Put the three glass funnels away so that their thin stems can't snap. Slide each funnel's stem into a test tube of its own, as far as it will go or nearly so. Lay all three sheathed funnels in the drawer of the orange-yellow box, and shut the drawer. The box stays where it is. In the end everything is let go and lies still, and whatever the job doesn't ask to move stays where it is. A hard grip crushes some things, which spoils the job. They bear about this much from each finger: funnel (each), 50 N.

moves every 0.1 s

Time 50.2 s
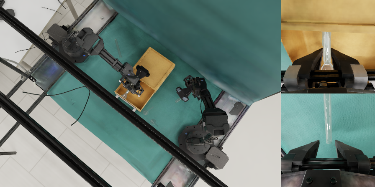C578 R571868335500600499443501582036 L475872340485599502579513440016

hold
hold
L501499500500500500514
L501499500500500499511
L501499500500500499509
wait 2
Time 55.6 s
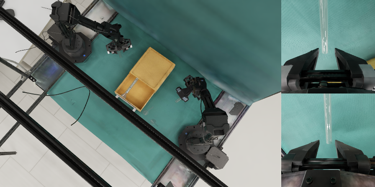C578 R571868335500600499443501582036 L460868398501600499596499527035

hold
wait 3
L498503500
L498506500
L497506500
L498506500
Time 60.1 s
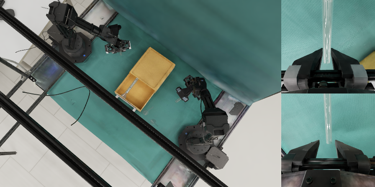C578 R571868335500600499443501582036 L462866399513598515598485512016

L522467476516517489490
L525468472516517489490
L526470468516517489490
L526471466516516488490
L526475465515516488490
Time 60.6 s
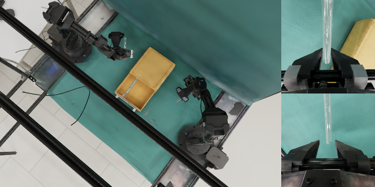C578 R571868335500600499443501582036 L470854388534589531594470484016

L525478464515516489490
L519485474511511493490
L518485473511511493490
L521484470512511492490
L518486472510510493490
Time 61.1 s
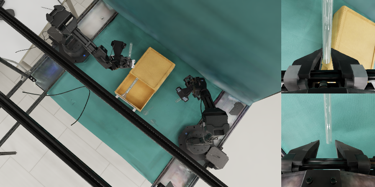C578 R571868335500600499443501582036 L477848376549578539586464463016

L517486468511511493490
L519484466512512491490
L517486469510510492490
L517485466511511492490
L519484464512511492490
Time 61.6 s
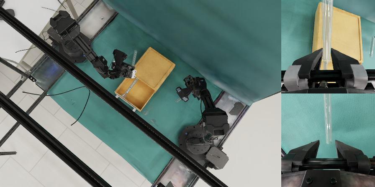C578 R571868335500600499443501582036 L483843365562566542576463446016

L517486468511510492490
L516486465511511492490
L517484462512512491490
L516484465510511492490
L515485462511511492490
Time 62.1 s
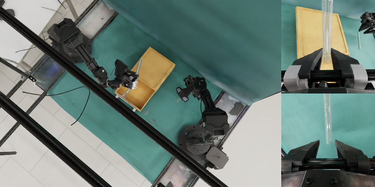C578 R571868335500600499443501582036 L489838352575552541563465430016

L516484460512511491490
L514485463511510492490
L513485460511511492490
L514484458511512491490
L513485461510511491490
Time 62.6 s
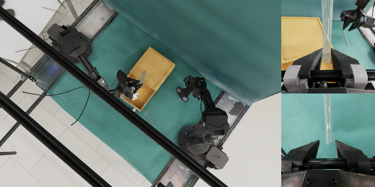C578 R571868335500600499443501582036 L495834338585538536548472417016

L512485458510511491490
L512484456511511491490
L511484459510510491490
L510484457510511491490
L511485455510511491490
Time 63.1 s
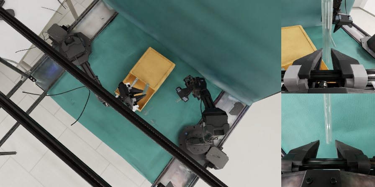C578 R571868335500600499443501582036 L500831323593524528532482407016

L509485457509511491490
L508486457509511491490
L508485453510512490490
L508486456509511491490
L507486455509511490490
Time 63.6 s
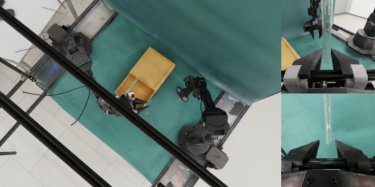C578 R571868335500600499443501582036 L505829307598510516516494402016

L508486453509511490490
L506487455509511491490
L506489455509511491490
L506489454509512490490
L505490459508511490490
